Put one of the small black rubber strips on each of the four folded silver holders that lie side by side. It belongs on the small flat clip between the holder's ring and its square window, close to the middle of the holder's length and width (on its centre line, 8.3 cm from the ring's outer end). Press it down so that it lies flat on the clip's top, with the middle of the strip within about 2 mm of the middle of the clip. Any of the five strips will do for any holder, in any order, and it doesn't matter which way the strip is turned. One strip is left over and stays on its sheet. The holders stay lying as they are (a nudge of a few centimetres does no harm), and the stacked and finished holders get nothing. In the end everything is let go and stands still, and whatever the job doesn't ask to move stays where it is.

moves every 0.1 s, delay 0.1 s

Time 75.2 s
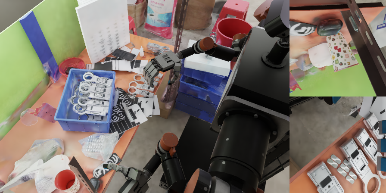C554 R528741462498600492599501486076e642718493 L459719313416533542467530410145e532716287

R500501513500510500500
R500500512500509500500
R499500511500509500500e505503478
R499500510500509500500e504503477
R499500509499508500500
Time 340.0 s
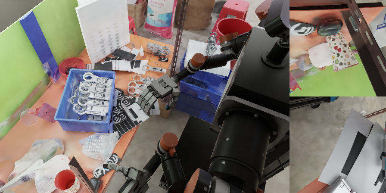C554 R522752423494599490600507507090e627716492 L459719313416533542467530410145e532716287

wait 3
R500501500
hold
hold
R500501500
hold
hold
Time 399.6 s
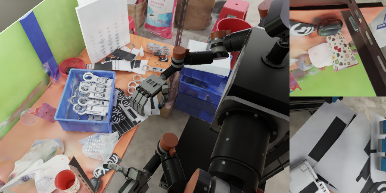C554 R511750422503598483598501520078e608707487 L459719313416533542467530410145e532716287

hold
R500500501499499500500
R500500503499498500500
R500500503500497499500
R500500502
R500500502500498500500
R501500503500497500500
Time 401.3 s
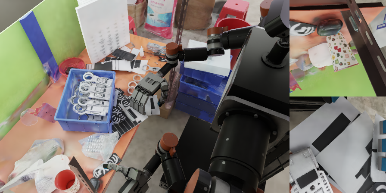C554 R511750425505598482595501531079e601701487 L459719313416533542467530410145e532716287

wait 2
R500499500
R500498500
R500497500
R500495500
R503497501501501501500
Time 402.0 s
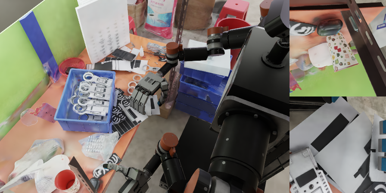C554 R511749425505598482595501531079e602702488 L459719313416533542467530410145e532716287

R505500501502501502500
R506502501502501502500
R505501501501502502500
R504501501
R504501501501501501500
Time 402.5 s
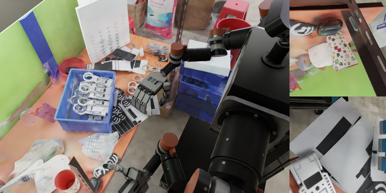C554 R514749425502599485596503529079e607706490 L459719313416533542467530410145e532716287

R503501502501501502500
R503501502
R503500501501501501500
R502501501e507505496
R503501501e505504495
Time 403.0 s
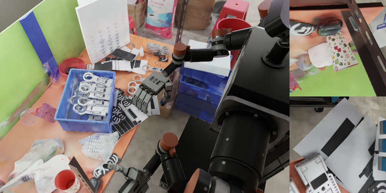C554 R515750426499599487596505527079e611708491 L459719313416533542467530410145e532716287

R502500500500501501500
R502500501
R502500501501500501500
R502500501
R502501501501501501500
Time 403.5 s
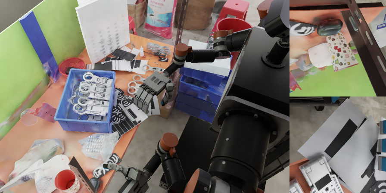C554 R516750427497599488596506527079e613709490 L459719313416533542467530410145e532716287

R502502501
R502502500
R501501501
R501500501500501501500
hold
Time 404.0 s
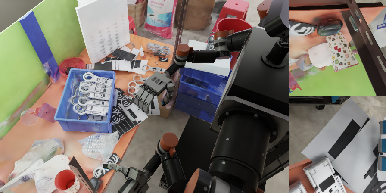C554 R517751427496599489596507525079e614710490 L459719313416533542467530410145e532716287

hold
hold
hold
R501500499
hold
R501501500
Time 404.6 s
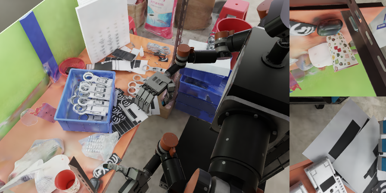C554 R517751427496599489597507525079e615711490 L459719313416533542467530410145e532716287

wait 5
R500501500
R500502500
R500502499
R500502499
hold
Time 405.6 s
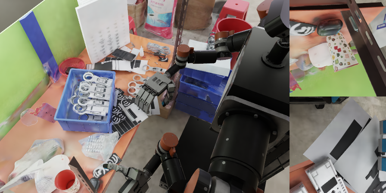C554 R517752427495599489597507525079e615711490 L459719313416533542467530410145e532716287

hold
hold
hold
R499500501
hold
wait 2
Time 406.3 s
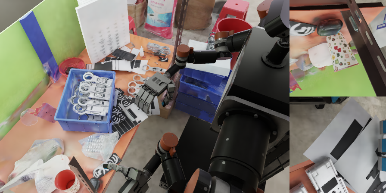C554 R517752427496599489597507525079e615711490 L459719313416533542467530410145e532716287

hold
hold
hold
R500501500
R499502500
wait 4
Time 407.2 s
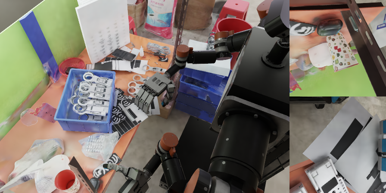C554 R517752427496599489597507525079e615710489 L459719313416533542467530410145e532716287

hold
R500501500
hold
R500501500
R500502500
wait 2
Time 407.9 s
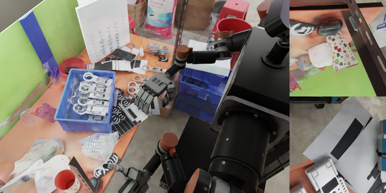C554 R517753427496599488597507525079e615710489 L459719313416533542467530410145e532716287

hold
hold
R501500501
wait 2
R501501501
hold
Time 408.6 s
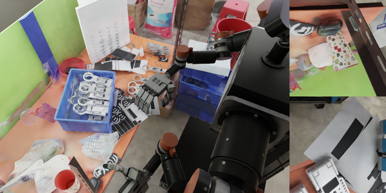C554 R517753427495599489597507525079e615710489 L459719313416533542467530410145e532716287

hold
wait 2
R500499500
R500498500
R500497500
R500497499
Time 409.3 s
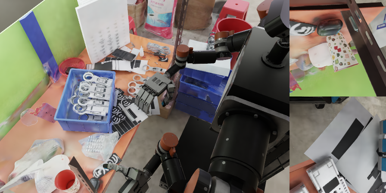C554 R517752427496599488597507525079e615710490 L459719313416533542467530410145e532716287

hold
hold
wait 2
R500500502500498500500
R499500503500497500500
R498499503500497500500
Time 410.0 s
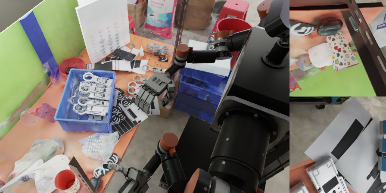C554 R517752428496599489596507527079e614710490 L459719313416533542467530410145e532716287

R499499502
R499499502500498500500
R499500502500497500500
R499499502500497500500
R499499502500497500500
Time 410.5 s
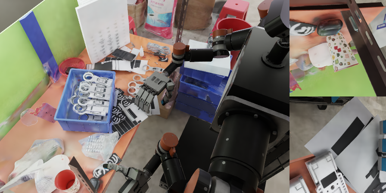C554 R517752429497599488594507532079e610707491 L459719313416533542467530410145e532716287

R499500502
R499499502500498500500
R499499502
R498499502500498500500
R499500502500497500500
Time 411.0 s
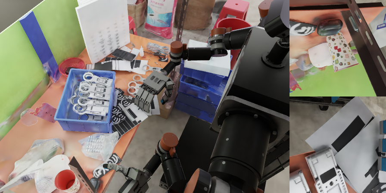C554 R517752430497599488593507536079e607705491 L459719313416533542467530410145e532716287

R499500502
hold
hold
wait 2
R500499500
R500498500
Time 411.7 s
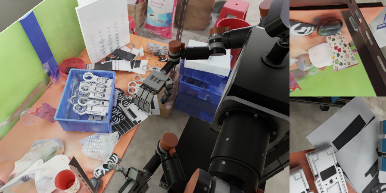C554 R516752430497599488592507537079e605704491 L459719313416533542467530410145e532716287

hold
hold
R499500500
R499500501
hold
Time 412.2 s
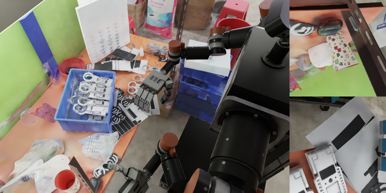C554 R516751431497599488592507537079e605704491 L459719313416533542467530410145e532716287

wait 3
R500501500
hold
hold
R499500500
hold
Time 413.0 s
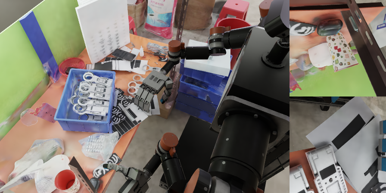C554 R516752431497599488593507537079e605703491 L459719313416533542467530410145e532716287

hold
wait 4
R499501500
hold
R500501500
hold
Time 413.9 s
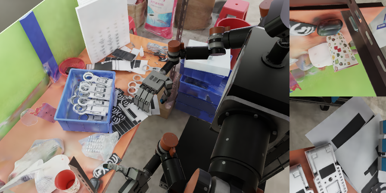C554 R516752431497599488593507537079e604703490 L459719313416533542467530410145e532716287

hold
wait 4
R500501500
R500502500
hold
R500501500
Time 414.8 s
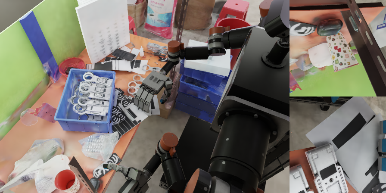C554 R516752431497599488593507537079e604703490 L459719313416533542467530410145e532716287

hold
hold
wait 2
R500501500
hold
hold
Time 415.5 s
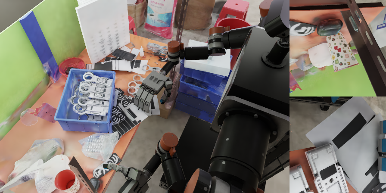C554 R516753431497599488593507537079e604703490 L459719313416533542467530410145e532716287

hold
hold
hold
R500501500500500500496
hold
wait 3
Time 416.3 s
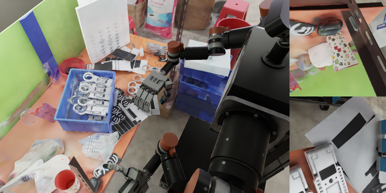C554 R516753430497599488592507537076e604703490 L459719313416533542467530410145e532716287

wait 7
R499501499501500501500
hold
R499501499501500501500
hold
hold
hold
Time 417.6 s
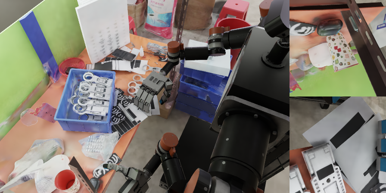C554 R515753430496599489592508538075e604703489 L459719313416533542467530410145e532716287

hold
hold
hold
R500501501
R499501501
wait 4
R500500501
R500499501
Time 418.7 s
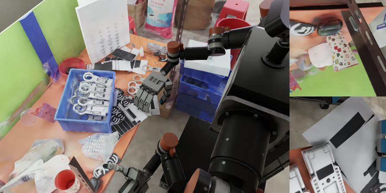C554 R515753430496599489592508538075e604703489 L459719313416533542467530410145e532716287

R501499500500500499500
R501498499
hold
hold
hold
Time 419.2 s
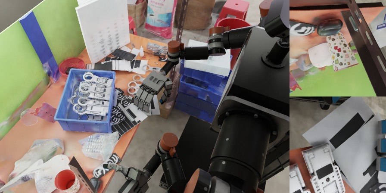C554 R515752430497599489592507538075e604703490 L459719313416533542467530410145e532716287

hold
R500500500499500500505
R500500500499500500505
hold
hold
hold
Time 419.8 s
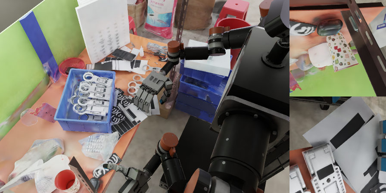C554 R515752430497599488592507538077e604703490 L459719313416533542467530410145e532716287

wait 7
R500500501
R500499501
R500498500
R500498500
hold
hold
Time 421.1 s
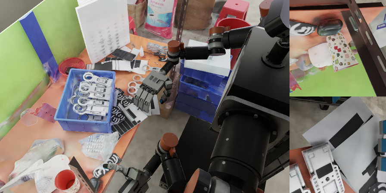C554 R515751430496599488592508538077e604703490 L459719313416533542467530410145e532716287

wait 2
R501498500
R500496500
R498497496500502499500
R496498492500505499500
R497499491499505499500
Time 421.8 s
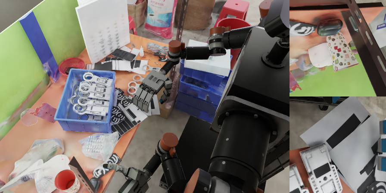C554 R515750429497599488593507535078e605704490 L459719313416533542467530410145e532716287

R498500491499504499500
R498499492499504499500
R498499493499504499500
R498500494
R498499495500502499500
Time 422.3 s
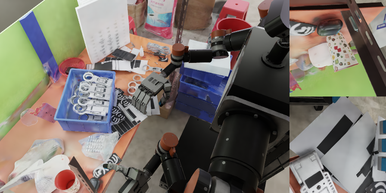C554 R513750425498599487596505527078e609707488 L459719313416533542467530410145e532716287

R497499496500503499500
R497500496500503500500e504504492
R498500496499503499500
R498499496
R498500497500502500500
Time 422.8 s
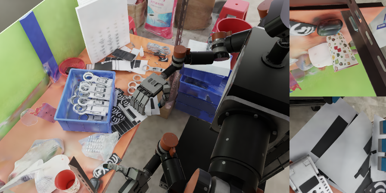C554 R512750423499599486597504522078e610708485 L459719313416533542467530410145e532716287

R498499497
R499500497500502499500
R499500498
R499500497499501500500
R499500498
